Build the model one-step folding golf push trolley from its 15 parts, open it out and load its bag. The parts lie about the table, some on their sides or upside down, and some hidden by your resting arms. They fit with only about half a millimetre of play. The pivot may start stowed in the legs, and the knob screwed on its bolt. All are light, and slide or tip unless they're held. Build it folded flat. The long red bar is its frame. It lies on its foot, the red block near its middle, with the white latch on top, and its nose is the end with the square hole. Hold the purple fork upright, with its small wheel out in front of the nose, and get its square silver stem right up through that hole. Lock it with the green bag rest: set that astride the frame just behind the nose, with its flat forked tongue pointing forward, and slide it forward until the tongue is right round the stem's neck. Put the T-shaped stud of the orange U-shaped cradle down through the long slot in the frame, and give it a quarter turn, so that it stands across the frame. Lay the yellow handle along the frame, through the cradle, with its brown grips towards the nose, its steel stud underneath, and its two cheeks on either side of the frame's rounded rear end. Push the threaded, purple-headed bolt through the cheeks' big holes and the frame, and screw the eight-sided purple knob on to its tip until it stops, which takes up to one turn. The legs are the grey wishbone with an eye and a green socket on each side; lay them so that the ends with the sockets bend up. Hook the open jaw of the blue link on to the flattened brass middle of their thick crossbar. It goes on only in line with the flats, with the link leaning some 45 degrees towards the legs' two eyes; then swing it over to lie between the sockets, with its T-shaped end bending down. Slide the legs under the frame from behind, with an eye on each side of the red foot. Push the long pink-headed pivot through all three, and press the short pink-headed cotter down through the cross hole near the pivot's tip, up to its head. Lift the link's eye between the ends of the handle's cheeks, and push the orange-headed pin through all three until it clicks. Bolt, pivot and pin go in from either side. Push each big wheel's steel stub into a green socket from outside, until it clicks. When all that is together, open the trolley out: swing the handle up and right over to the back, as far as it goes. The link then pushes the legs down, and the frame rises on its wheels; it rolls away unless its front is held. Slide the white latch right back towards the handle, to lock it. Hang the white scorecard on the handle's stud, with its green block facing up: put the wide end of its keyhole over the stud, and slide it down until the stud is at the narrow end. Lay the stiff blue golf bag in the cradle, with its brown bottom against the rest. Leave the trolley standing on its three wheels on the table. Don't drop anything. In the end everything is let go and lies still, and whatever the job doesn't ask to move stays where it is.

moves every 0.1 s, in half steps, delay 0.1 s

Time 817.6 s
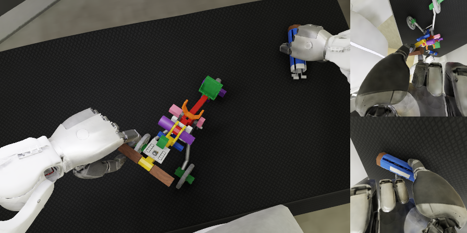C575 R594728364518586548590506457042e609637275 L478666278536593502550479584016e408610192

R500500500500500500461
R500488500
R500476500
R504476501
R502476501e519484494
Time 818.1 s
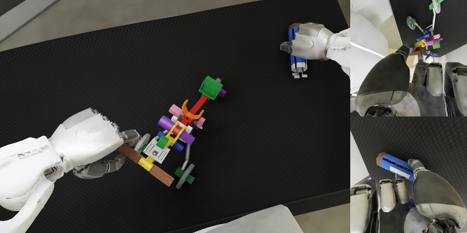C575 R594725364518586548590506457042e610634275 L478666278536593502550479584016e408610192

R502472501e522482493
R504476501
R502488501
hold
hold
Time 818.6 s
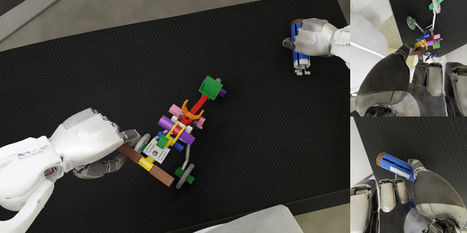C575 R594720364518586548590506457042e614629274 L478666278536593502550479584016e408610192

hold
R503486503e503492499
R504448512e512468496
R504402518503502499490e522442491
R502366518e532422481
R503348510e535418472
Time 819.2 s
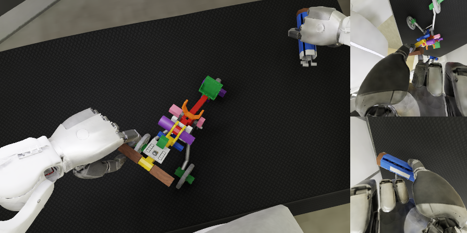C575 R595702367519585549590505456042e618620271 L478666278536593502550479584016e408610192

R501346496e538422464
R498362487e536434462
R498392482501498503490e529454466
R498436487e518474479
R499476496e505490491
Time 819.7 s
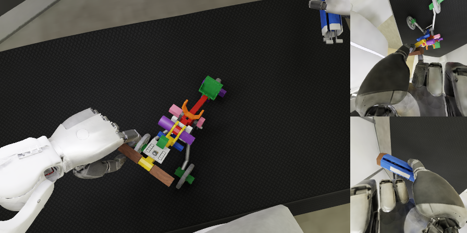C575 R594671364518585549590506457042e625605264 L478666278536593502550479584016e408610192

R500496500
hold
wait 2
R492502497499500504490e500502500
R472512495497502509490e501508503
R446524490497502516490e503518503
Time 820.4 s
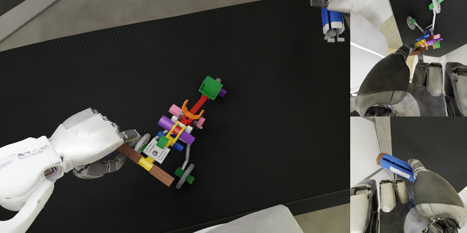C575 R592671364515586548590509456042e626606264 L478666278536593502550479584016e408610192

R424532482496504524490e507526504
R407536474493506532490e508532503
R395536468492510535490e509540503
R389530460491514539490e513546500
R391522454488516542490e514548496
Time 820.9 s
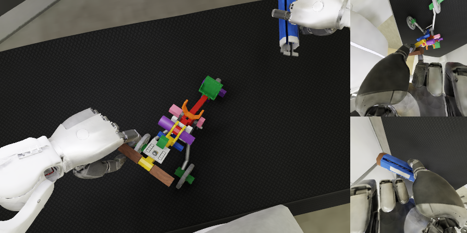C575 R565679356491590543580532449042e628615264 L478666278536593502550479584016e408610192

R399512450486518542490e515550494
R408502447484522541490e517550489
R421494445482524540490e518550485
R437486444481526536490e519548481
R453480446481528531490e520546477
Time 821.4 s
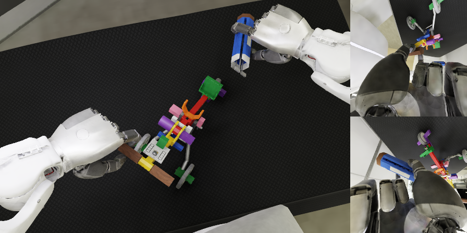C575 R541678342465587535550549429042e632627261 L478666278536593502550479584016e408610192

R469476449480526527490e522542474
R483474450482526521490e521536471
R494474451483526518490e521530469
R504476453485524514490e521524469
R511476455487522508490e519518470
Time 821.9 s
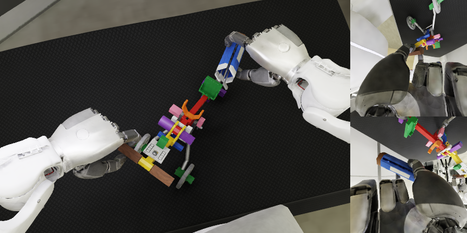C575 R536670328455584531521544412042e638637254 L478666278536593502550479584016e408610192

R514478458490518505490e518514472
R517482463490516503490e515510474
R517488468491514501490e513508479
R514490473496510501490e510504482
R512492479496508499490e506502487
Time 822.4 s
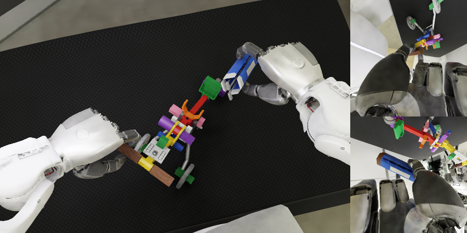C575 R539664319457585531507537407042e641639248 L478666278536593502550479584016e408610192

R508496488e504502493
R503500497e501500496
hold
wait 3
R494502500e497506503
R475510500504494499490e485526512
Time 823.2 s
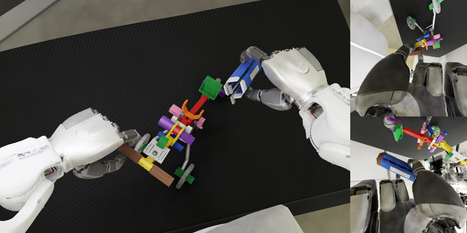C575 R540664317458585530505536407042e640643247 L478666278536593502550479584016e408610192

R452520498507488498490e471550517
R436528495506486500490e457572519
R432536496506488502490e446592509
R437546497505492504490e439604494
R450556498501498504490e433608475
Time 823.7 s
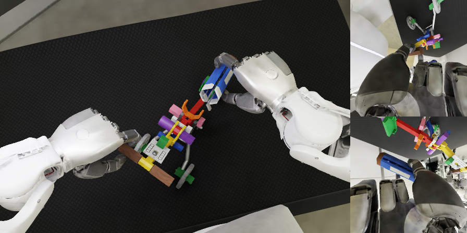C575 R525672317455583532514543411042e630660248 L478666278536593502550479584016e408610192

R466564499495506502490e431604459
R483570500491512501490e433592447
R496568499490512499490e441574444
R503560497490510499490e456552451
R503538497494508500490e473530467
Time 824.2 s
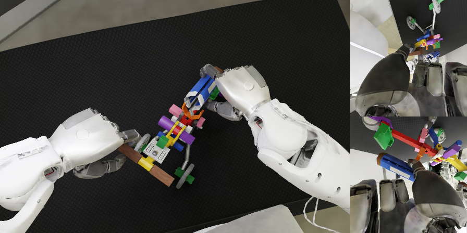C575 R521689318457585531506537407042e615681238 L478666278536593502550479584016e408610192

R501514498e489510488
hold
hold
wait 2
R499508497
R497514497501498498490
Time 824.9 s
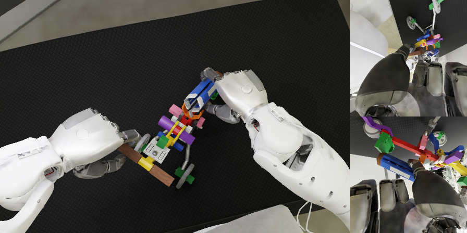C575 R521691318458585531504536407041e613684235 L478666278536593502550479584016e408610192

R499512497
R499510497
R497514497
R496516494501498498490e511492506
R496514492e512490508
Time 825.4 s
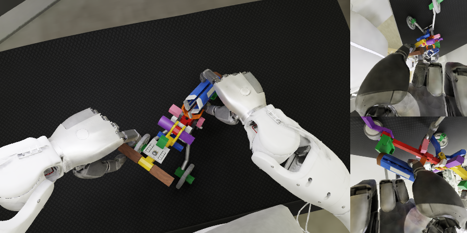C575 R521695317458585531506537407041e613684235 L478666278536593502550479584016e408610192

R499506497
R497506497
R497508497
R499508497
R499506497
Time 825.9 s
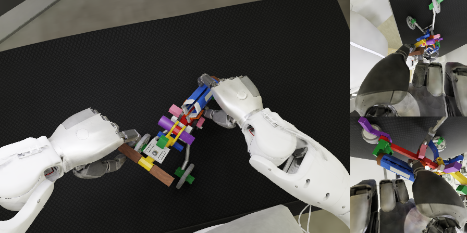C575 R520696316459586531506537407041e614683235 L478666278536593502550479584016e408610192

R497504497
R497506497
R499506497
R499506497e507494504
R497506497e507494504
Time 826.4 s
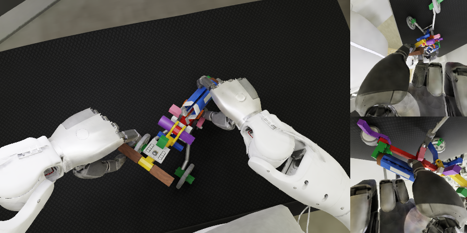C575 R520698315459586531506537407041e615683235 L478666278536593502550479584016e408610192

R499504497
R499506497
R499506497
R498508495
R498506495
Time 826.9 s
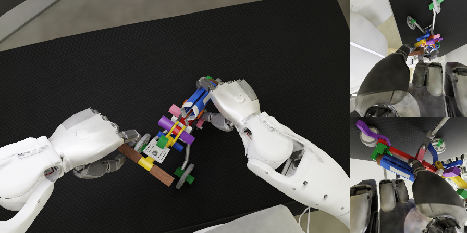C575 R519698315459585532506538408041e615683235 L478666278536593502550479584016e408610192

R499506496
R499506496
R498504495
R498504495
R498506495
R497506497
R499506497
R498504495
R498504495
R498506495
R498506495
R499504496
R498506495
R496510492
R496512492
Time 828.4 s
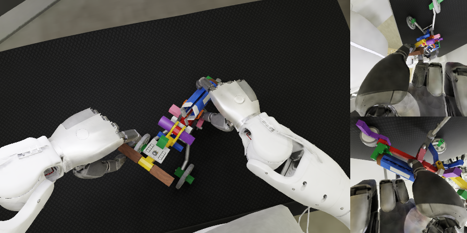C575 R519699315459585533505538408041e615683235 L478666278536593502550479584015e408610192

R496512492
R498512493
R500514494
R499514496
R499514496
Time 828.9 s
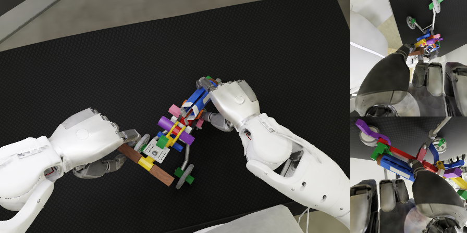C575 R519699316458584533505539408041e615683235 L478666278536593502550479584015e408610192

R502514494
R502514494e507494504
R500514494
R500514494
R500514494
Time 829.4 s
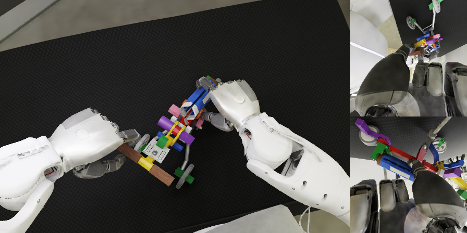C575 R519699316458584533505539408041e616682236 L478666278536593502550479584015e408610192

R502514494
R502514494
R500514494
R500514494
R500514494
R500514494
R502514494
R502514494
R500514494497500497521 L500500500500500500514
R500514494497500497521 L500500500500500500511
R502514494497498497516 L500500500500500500509
R499504497
hold
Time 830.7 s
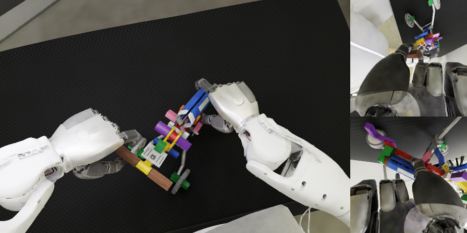C575 R520701315459585532506538408056e616682235 L478666278536593502550479584022e408610192

hold
hold
R504490495 L496488501
R510480491 L492478499
R513478492 L490474499
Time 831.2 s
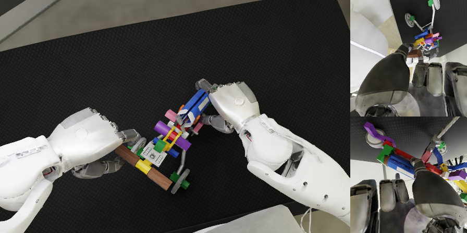C575 R520699314459585532507537408056e617682235 L477663278535593502550479584023e408610191

R513478494 L490474499
R513478494 L492474499
R513478492 L492474499
R508488496 L494486498
R504498501
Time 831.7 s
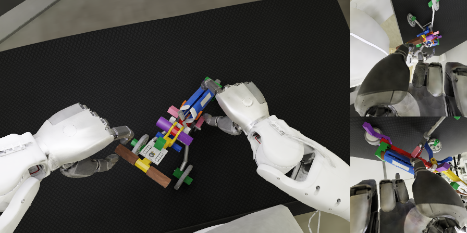C575 R523694312459585532507537407056e620680235 L475657278536593502550479584023e408610189

hold
hold
R506500502
R509500503
R509500503
R509498503
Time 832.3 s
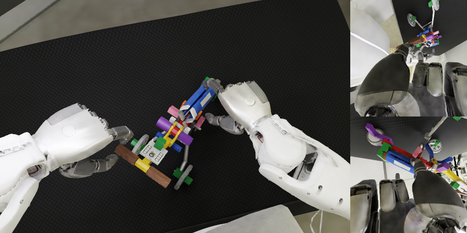C575 R524694312459586532507537407056e621680234 L475657278536593502550479584023e408610189

R510498501
R508500501e498506489
R506500502e496508488
R504500501
R506500502
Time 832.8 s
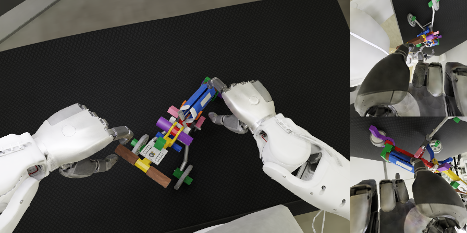C575 R526694313459586531506537407056e621680233 L475657278536593502550479584023e408610189

R508500503
R508498503
R508498503
R508500503
R506500502
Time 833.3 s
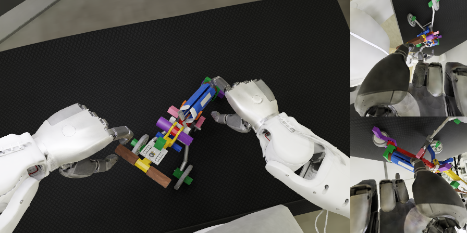C575 R528694313459586532507537407056e622679232 L475657278536593502550479584023e408610189

R506500502
R506500502
R504500501
hold
hold
